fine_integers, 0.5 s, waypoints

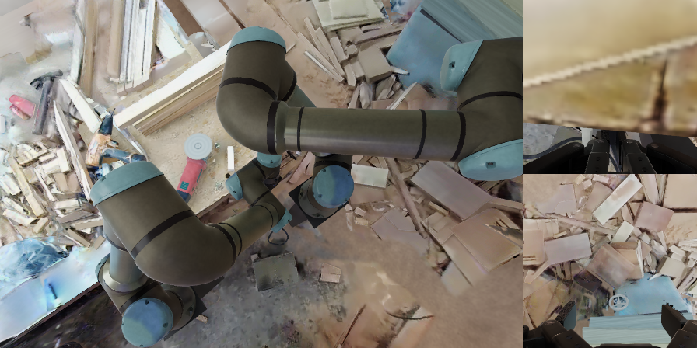R -58 -689 412, 1 -49 -87, 100 0 1, 88. L 144 -182 -95, -14 10 -99, 3 -99 -10, 10. Camera -12 -43 967, 21 -15 -97, -58 -82 0
-5809,-68906,41236,19383,19260,-4876,8759,14380,-18155,-9469,-30344,-532,2075,976

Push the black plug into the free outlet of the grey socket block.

-5818,-68906,41243,19371,19269,-4878,8760,15624,-18202,-9386,-30370,-549,2032,0
